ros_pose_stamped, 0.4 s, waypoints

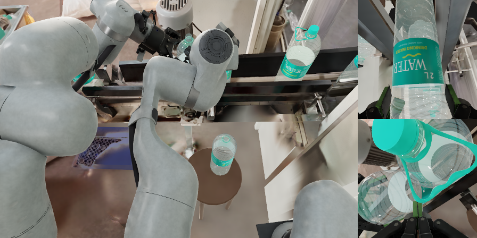R 573 -88 254, 60 2 -80, -61 -63 -48, 0. L 635 -47 229, -19 -72 -67, 95 -32 7, 88. Camera 23 -13 860, 50 2 -87, -10 -99 -8
right_pose: {position: {x: 0.5726, y: -0.0878, z: 0.2542}, orientation: {x: -0.857, y: 0.405, z: -0.285, w: 0.145}}
right_gripper: {position: 0.0000}
left_pose: {position: {x: 0.6350, y: -0.0473, z: 0.2289}, orientation: {x: 0.750, y: 0.522, z: -0.308, w: 0.264}}
left_gripper: {position: 0.0876}

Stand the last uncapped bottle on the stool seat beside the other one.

right_pose: {position: {x: 0.5845, y: -0.0793, z: 0.2554}, orientation: {x: -0.855, y: 0.409, z: -0.279, w: 0.156}}
left_pose: {position: {x: 0.6344, y: -0.0621, z: 0.2284}, orientation: {x: 0.744, y: 0.520, z: -0.320, w: 0.269}}
left_gripper: {position: 0.0476}
